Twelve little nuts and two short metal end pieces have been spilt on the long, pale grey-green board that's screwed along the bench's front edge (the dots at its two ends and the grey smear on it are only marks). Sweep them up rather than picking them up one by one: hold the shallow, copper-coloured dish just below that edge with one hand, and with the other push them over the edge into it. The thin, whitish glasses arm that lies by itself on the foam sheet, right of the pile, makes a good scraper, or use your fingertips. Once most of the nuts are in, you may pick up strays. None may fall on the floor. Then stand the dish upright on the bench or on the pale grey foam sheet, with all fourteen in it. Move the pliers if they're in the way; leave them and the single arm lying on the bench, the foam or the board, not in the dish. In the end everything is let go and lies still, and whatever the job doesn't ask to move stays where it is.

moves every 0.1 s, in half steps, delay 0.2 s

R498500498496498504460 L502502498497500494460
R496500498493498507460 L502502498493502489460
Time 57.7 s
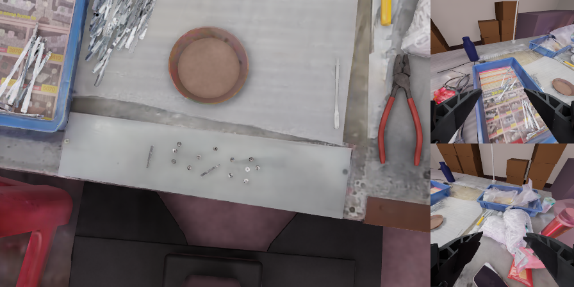C582 R611658298479560577596498528079e581642188 L408657318536557574589502455078e423646207

R492500497485496514460 L504504496483504474460e452478505
R483500494478492522468 L507508493476504462470e438470507
R481500492471490529481e577450510 L507520487465506455482
R477500490465488532492e590436513 L512522485458510446494
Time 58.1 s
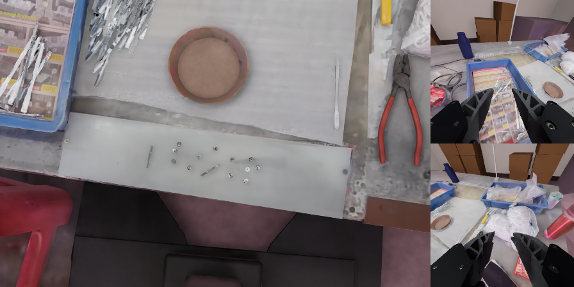C582 R609659297471564572595508530029e586640190 L410657318546556569587486454028e417644208

R474510485461486530500 L518518484454512447500
R466510486461486532500 L526522481448512449500e425440534
R447522494470492519500 L560524474457506478500e411406479
R433534497481498506500e550426483 L585534463465502510500
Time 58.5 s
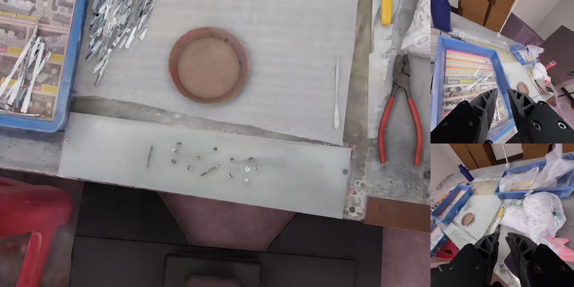C582 R603659295450569551586539533016e601629193 L414660314571552548570442459017e405636213

R423556494487504491500 L625540450474496521500e444406426
R421570494490508479500e519456470 L653546443478486524500e480444422
R411574495490508479500e508480485 L670556438473478515500e507482431
R411572499488508481500 L678560437468470503500e536524442
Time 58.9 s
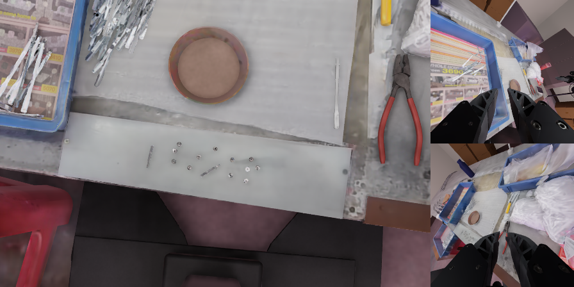C582 R591665296449573545586543526016e608619192 L425663313570558542571436470017e393623208

R416570501490508483500 L676570437459464494500e552546456
R416562507492510485500 L675578439453460489500e549550473
R416560507494510485500e472548523 L667584442450456487500e545548487
R416558509498510484500 L657588443450452487500e552554496
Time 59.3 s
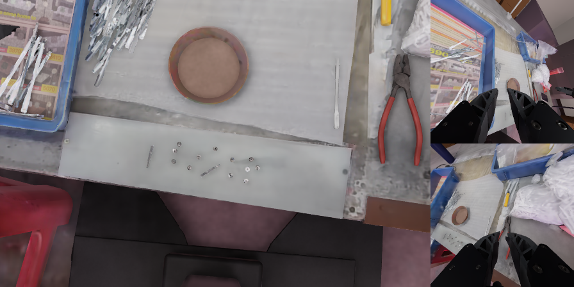C582 R576681297465583543594531515016e607621192 L446672308561565545576436490017e397624201

R416558509500512484500 L641588447453452491500e566564497
R414558509502512484500e442562520 L620574457463458494500
R416556507504512483500e450546521 L596562476474460499500
R420556505506510481500 L586564479478460500500
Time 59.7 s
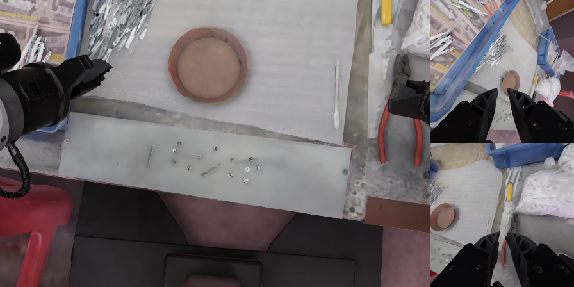C582 R563694298483588544598517505016e597633195 L470689300549576543569436535017e408634199

R430550503504510483500 L575556482482464502500
R440542500505510487500 L563550483482470502500
R460528502503506492500e484514522 L543532489488480501500
R472520499502502496500e503502524 L527520493494488501500
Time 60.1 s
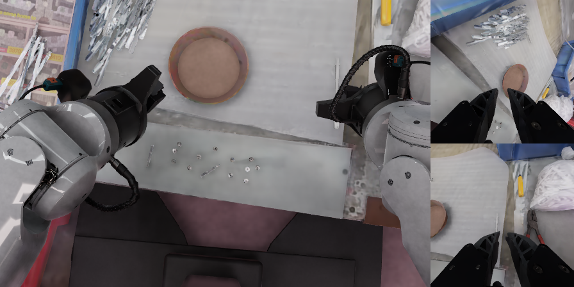C582 R551703299497588548600504498016e587642198 L483700296536583543557444560017e423644198

R494506505 L512510497498494500500
L506504499
L500500502
hold
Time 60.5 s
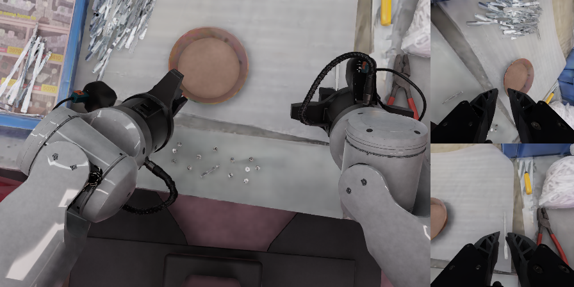C582 R545708299502587550600500495016e585644201 L490705295531585542551448569017e431647198

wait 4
R500502502 L500504502
R500506502 L502506504
R498508502 L505506506
R498506500e516494514 L504504504
R498504502500498500500e520492516 L502506504
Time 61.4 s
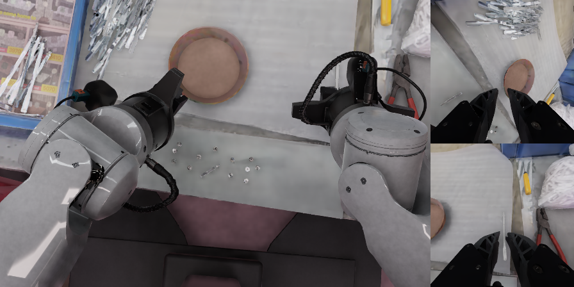C582 R545708300503586550600500495016e585644202 L490706295531586542551448569017e432647199

R502504504500496498500 L503506506
R498506502 L505506508
R498506500 L505504506
R498506502500498502500 L504506504
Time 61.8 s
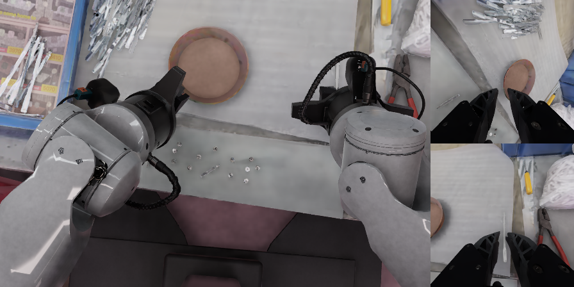C582 R545709300503586550600499496016e587643204 L490707296531586542550448569017e432648200

R498506502e513492511 L502506504
R502508502500498500500e513492513 L505506506
R500506502 L505504506
R498504502 L504506504
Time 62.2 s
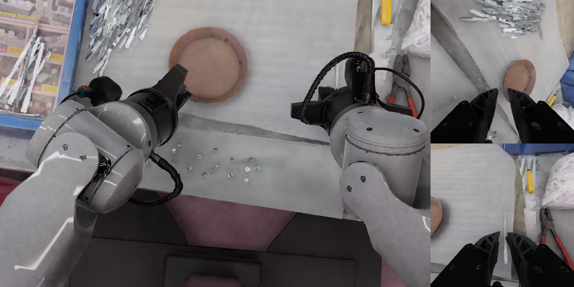C582 R545710300501586550600500496016e588642205 L490708297531585542550448569017e433648200

R498504502500498500500 L504508504
R498506502 L504508504
R498506502500498500500 L505508506
L502504504
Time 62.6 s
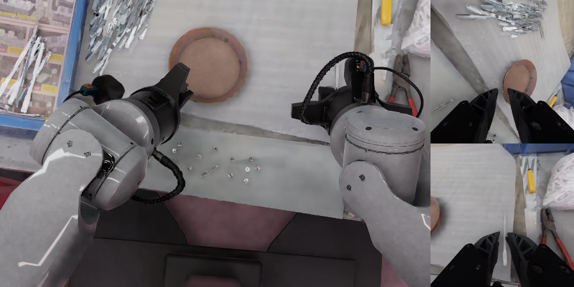C582 R545712301502587550600500498016e589642206 L491710298531585542550448569017e433648201

R500504500 L502504502
R500504500500498502500e511494509 L504506504
R500506500e511494511 L504508504
R500506502500496500500 L504508504
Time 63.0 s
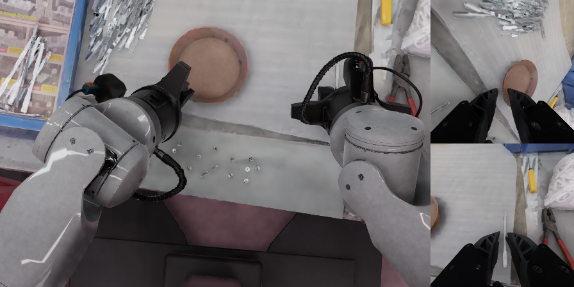C582 R545712301501586550600500498016e589642206 L491711299531585542550448569017e434649202

R498504500 L504506502
R500504502 L504502502
R498508500
R498510500
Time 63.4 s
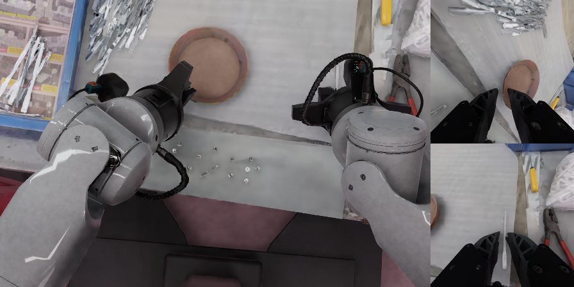C582 R545713301500586550600500500016e591640207 L492712299530585542550448569017e434649203

R496510500
R496508500
R496510498
R500500500
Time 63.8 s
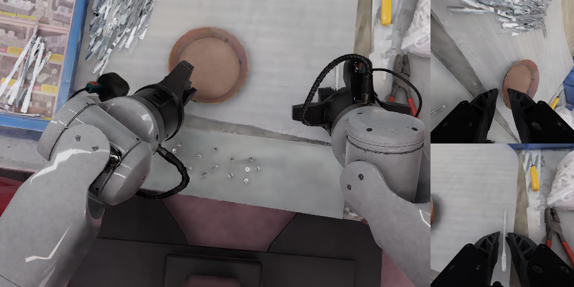C582 R545715301500586551600500500016e591641208 L492712299531585542550448569017e434649203

R500500500500500500500
hold
hold
hold
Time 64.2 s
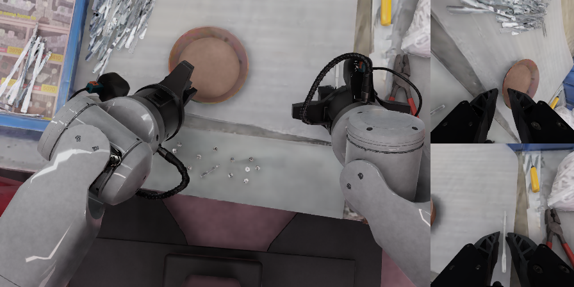C582 R545715302500586551600500500016e591641208 L492712299531585542550448569017e434649203

hold
R500504498500500500484 L500504502
R500506498500500500484 L502508504
R498506496498500500494 L502506502500500500484
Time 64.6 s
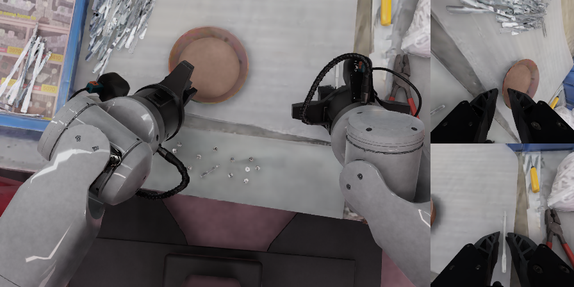C582 R545715302500586551600500500016e591641208 L492712299531585542550448569017e434649203

R498506496 L500502500500500500484
R498506496 L500500500500500500494
R498506496
R498506496
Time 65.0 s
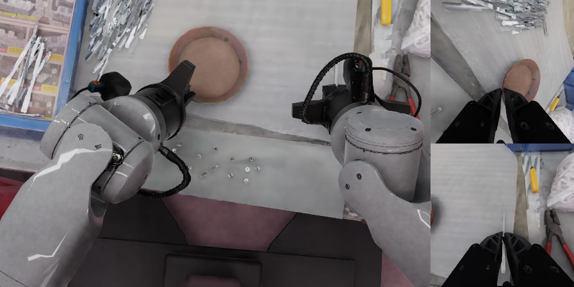C582 R546715302501586552600499500005e591641208 L493713300531585542550448569002e435649203

R498506496
R500506496
R500506496
R499502494
R499498494
R500488496 L500488500
R500478498 L500478500
R500468502 L500462502
R498468502 L500454500
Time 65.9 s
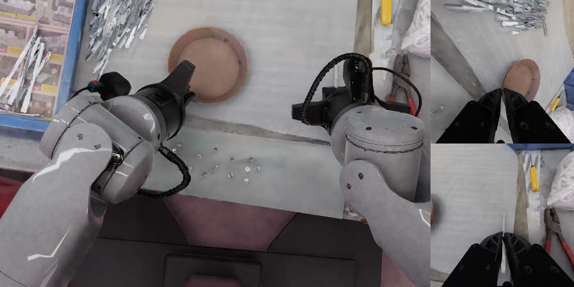C582 R545714301500586550600500500005e591641208 L493712300531586542551448569002e435649203

R498480504 L498470502
R500492502 L498488502
hold
hold
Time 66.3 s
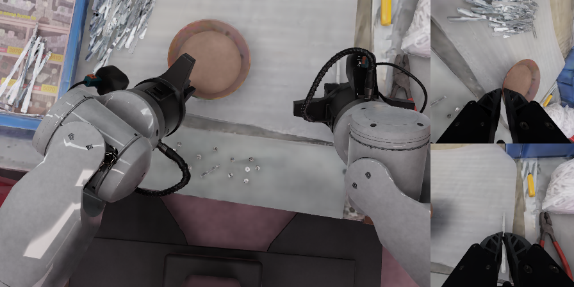C582 R545709302500586551600500500005e591640207 L493706300531585542551448569002e435649203

R500496502
R500496502
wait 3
R479500496500486500496 L493498477500504500499
R459500490500472500496 L485498455500508500499
R449498489502464500496 L474496422500514500498
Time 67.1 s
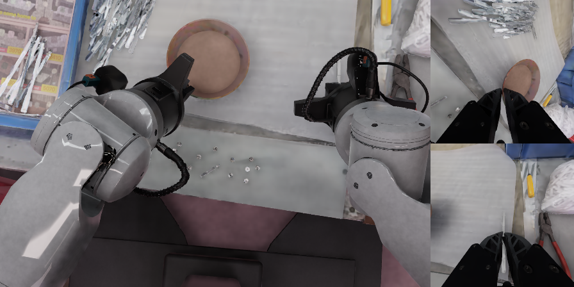C582 R545709301499586551600500502005e592640208 L492705299531585542551448568002e433648202

R447496490502462500496 L467494401500518500498
R446496488500460500496 L460494386498520500498
R447496490500460500496 L457494382498522500498
R449498491500462498496 L449498383498526502499e432402429
